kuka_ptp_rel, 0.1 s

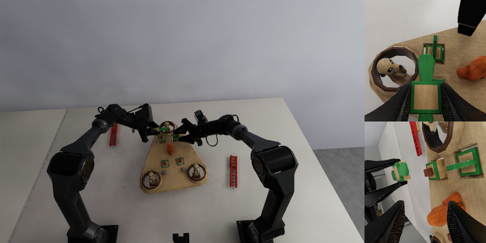R joints 15 110 -71 75 54 -15, 376 -16 186, 17 86 -47, -19 -44 -88, 44. L joints -10 114 -87 -47 61 90, 411 87 186, 14 -67 -72, -98 -17 -3, 30. Camera -96 -35 887, 62 0 -79, -3 -100 -3

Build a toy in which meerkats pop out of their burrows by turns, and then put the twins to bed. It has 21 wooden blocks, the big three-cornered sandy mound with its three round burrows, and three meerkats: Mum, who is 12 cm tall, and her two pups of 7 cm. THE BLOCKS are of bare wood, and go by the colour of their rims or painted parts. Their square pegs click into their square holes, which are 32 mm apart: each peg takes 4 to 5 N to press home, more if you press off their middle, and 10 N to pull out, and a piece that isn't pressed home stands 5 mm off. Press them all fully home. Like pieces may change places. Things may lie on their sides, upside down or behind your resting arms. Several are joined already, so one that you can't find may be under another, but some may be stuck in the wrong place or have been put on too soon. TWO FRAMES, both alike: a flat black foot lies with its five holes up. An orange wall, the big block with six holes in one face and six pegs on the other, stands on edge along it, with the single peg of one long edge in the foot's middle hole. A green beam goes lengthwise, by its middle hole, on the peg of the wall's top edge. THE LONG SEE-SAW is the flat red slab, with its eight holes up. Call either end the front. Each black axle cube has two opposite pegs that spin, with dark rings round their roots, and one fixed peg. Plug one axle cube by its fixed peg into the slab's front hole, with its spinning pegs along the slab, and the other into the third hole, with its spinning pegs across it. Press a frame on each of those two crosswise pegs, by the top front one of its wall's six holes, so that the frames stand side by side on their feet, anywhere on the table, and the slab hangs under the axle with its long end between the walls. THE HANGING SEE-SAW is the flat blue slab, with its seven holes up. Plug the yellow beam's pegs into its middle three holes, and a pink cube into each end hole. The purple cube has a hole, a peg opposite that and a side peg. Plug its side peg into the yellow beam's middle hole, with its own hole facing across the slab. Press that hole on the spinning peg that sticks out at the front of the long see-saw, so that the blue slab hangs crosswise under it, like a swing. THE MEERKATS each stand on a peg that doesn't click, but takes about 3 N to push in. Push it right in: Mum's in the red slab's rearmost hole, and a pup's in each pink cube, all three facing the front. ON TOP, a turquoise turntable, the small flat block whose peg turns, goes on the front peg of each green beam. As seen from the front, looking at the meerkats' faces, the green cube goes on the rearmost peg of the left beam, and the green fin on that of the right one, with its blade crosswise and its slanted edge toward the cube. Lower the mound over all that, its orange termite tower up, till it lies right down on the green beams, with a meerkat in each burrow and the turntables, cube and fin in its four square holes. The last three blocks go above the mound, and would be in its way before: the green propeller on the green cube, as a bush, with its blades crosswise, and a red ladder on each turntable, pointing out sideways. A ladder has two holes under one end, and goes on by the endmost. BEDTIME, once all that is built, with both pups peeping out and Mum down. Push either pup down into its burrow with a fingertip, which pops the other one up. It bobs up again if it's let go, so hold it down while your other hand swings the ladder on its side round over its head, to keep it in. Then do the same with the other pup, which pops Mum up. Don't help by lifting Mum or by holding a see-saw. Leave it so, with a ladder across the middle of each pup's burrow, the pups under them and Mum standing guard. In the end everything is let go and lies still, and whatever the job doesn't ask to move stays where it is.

R: GRIP(44.3)
L: PTP_REL {A1 0.03, A2 0.18, A3 0.42, A4 -0.31, A5 -0.33, A6 0.53}
L: GRIP(0.0)
